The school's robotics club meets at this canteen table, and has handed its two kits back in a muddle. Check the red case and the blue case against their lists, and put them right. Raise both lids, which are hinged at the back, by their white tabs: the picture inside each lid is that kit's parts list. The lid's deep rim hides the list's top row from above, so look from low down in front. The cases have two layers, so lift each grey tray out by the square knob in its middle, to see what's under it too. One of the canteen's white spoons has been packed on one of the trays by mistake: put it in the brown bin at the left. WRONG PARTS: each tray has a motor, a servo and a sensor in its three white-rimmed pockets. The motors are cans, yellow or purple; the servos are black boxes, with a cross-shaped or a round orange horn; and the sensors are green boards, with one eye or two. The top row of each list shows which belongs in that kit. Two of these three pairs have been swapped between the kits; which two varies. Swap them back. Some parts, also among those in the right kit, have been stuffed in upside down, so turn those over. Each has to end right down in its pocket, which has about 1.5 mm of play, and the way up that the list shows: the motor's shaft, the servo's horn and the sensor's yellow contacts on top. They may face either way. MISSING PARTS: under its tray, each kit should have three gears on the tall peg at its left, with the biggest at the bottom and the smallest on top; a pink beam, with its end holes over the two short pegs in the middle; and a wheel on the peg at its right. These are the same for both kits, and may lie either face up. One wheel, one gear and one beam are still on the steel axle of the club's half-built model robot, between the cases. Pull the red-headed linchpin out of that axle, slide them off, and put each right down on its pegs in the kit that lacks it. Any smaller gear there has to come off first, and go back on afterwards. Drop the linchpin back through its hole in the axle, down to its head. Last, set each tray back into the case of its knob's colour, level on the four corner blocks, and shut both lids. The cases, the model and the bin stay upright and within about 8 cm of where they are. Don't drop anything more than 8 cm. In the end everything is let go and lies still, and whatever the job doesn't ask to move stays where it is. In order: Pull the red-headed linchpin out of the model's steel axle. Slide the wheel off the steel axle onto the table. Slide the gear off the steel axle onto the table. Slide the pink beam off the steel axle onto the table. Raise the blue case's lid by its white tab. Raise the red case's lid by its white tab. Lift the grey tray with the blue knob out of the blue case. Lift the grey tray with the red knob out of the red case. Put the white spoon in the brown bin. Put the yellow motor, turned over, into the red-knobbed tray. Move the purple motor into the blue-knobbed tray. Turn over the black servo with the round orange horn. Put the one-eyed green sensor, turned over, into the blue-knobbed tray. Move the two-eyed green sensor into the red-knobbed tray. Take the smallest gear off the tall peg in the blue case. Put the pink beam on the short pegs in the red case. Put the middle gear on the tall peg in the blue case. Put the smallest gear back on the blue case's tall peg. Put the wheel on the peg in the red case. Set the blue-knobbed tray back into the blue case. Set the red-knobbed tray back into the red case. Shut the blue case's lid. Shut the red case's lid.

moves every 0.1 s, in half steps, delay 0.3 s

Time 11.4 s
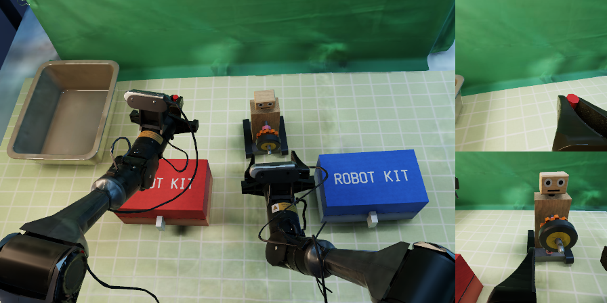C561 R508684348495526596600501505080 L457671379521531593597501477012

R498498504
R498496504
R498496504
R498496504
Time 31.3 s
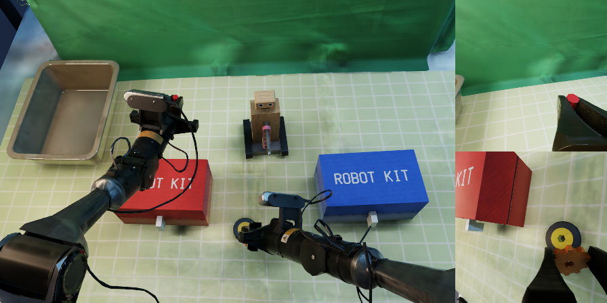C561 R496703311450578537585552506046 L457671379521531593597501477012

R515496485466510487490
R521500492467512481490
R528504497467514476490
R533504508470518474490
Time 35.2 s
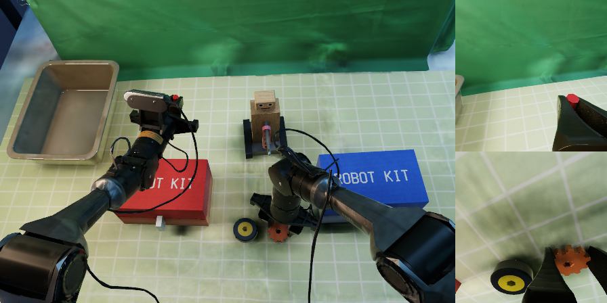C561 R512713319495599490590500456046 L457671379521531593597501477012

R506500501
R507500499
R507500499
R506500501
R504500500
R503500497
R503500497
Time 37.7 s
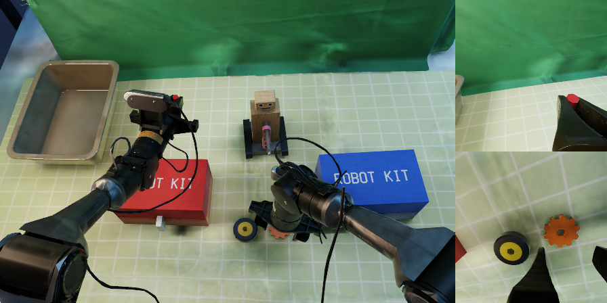C561 R510706312488599503594512468060 L457671379521531593597501477012

R449472501538478537493
R452470509542482534500
R458466521545486531495
R463462529549488528500
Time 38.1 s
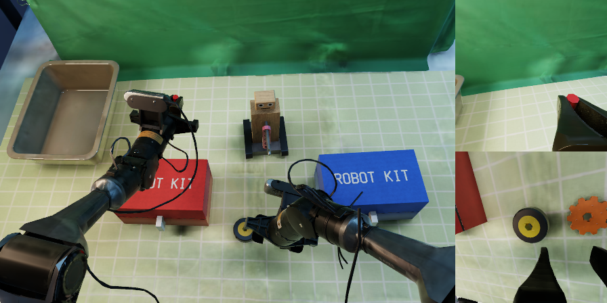C561 R503705309468594513593534485052 L457671379521531593597501477012

R469460539551492523500
R475458546555496520500
R484458554555500514494
R491458559558502508494
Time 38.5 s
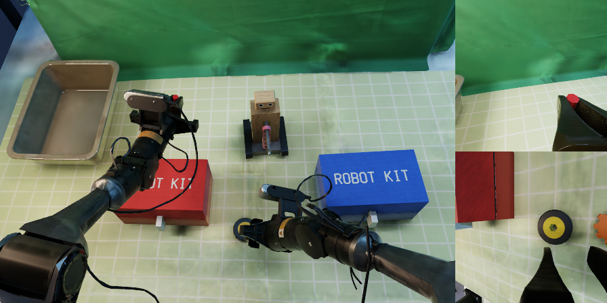C561 R497702313453582533587549503048 L457671379521531593597501477012

R498458563556506501494
R507462567557512495500
R519468570553516489500
R522472569552516486500
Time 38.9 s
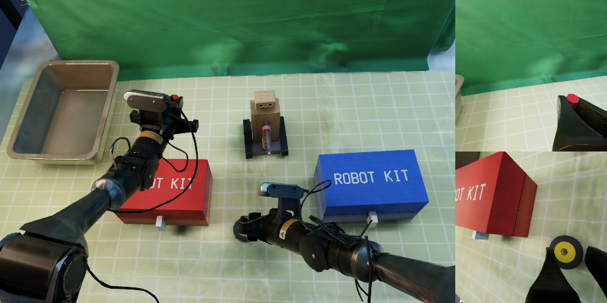C561 R495696321450567554585549518040 L457671379521531593597501477012

R525474566549516483495
R527472562548518480495
R530470560546522477500
R529464559546522477500
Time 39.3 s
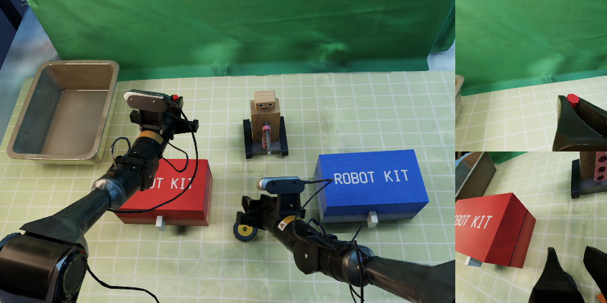C561 R498693332460555574590536522036 L457671379521531593597501477012

R521468542533516484500
R519470537529516484500
R518470534527518484500
R517472532526518485500
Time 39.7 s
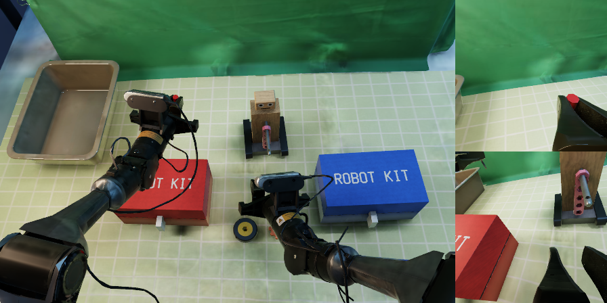C561 R502691339472544585596522520035 L457671379521531593597501477012

R516472527524516485500
R514472524523514488500
R512474523520514489500
R511474520520514489500
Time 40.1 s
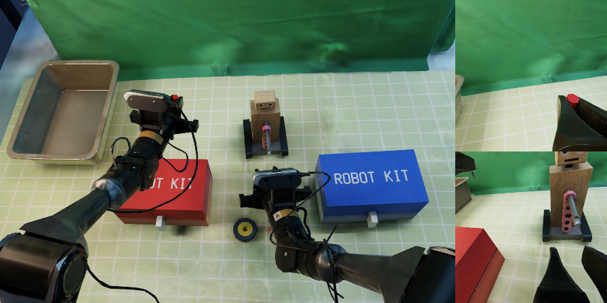C561 R505689344483537591598511514035 L457671379521531593597501477012

R509476515517510492500
R509476515515510491500
R508476517517512492500
R506478511514510493500
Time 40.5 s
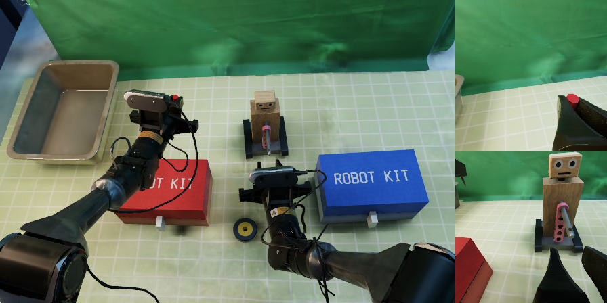C561 R506688347491530595600503509035 L457671379521531593597501477012

R506482507511506496500
R503484503507504499500
R501484503507502499500
R502484501507502499500
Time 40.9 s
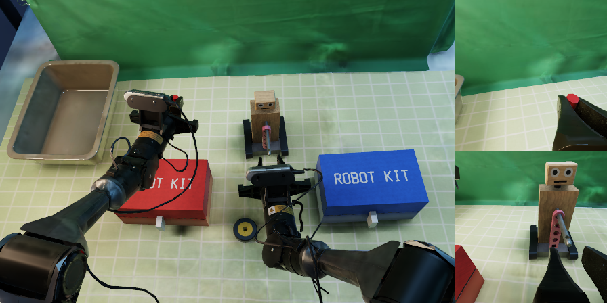C561 R507687348495527596600499506035 L457671379521531593597501477012

R504484502506502501500
R502486501506502501500
R500490500
R498494499
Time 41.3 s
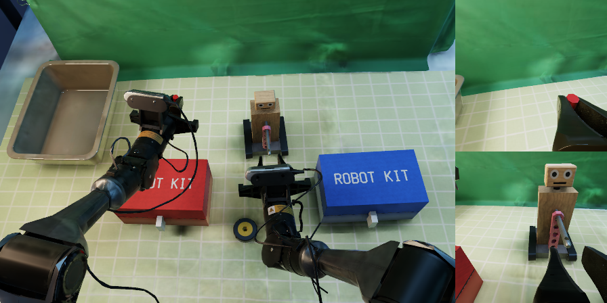C561 R507686349495526597600499505035 L457671379521531593597501477012

hold
hold
hold
R499504517
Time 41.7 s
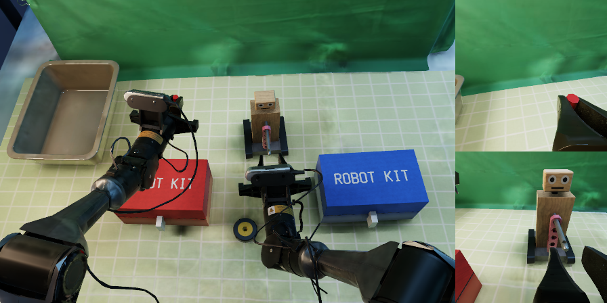C561 R507685348496524597600499505035 L457671379521531593597501477012

R500508535
R499508556500502500500
R498508574
R498508574
R496508568497496497500
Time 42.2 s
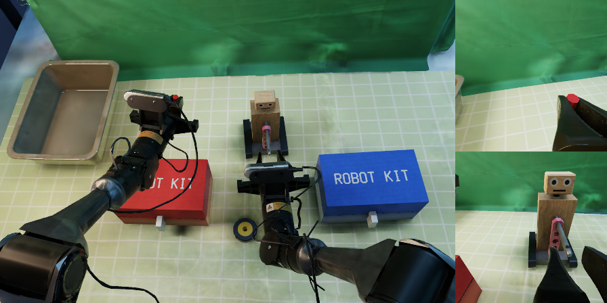C561 R507685353497522597600499504035 L457671379521531593597501477012

R496508553495496496500
R496508542495496496500
R496508524497496497500
R497508512
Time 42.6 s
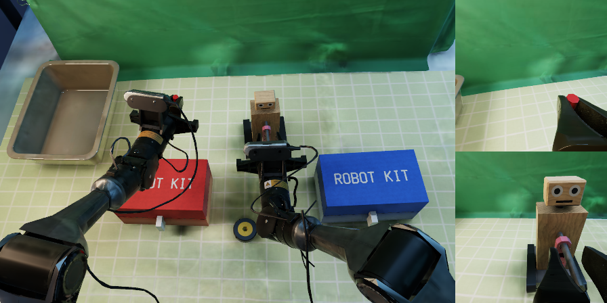C561 R506685364498522597600500502035 L457671379521531593597501477012

R498508504
R499508502
R499508502496498498466
R499506502496498498466
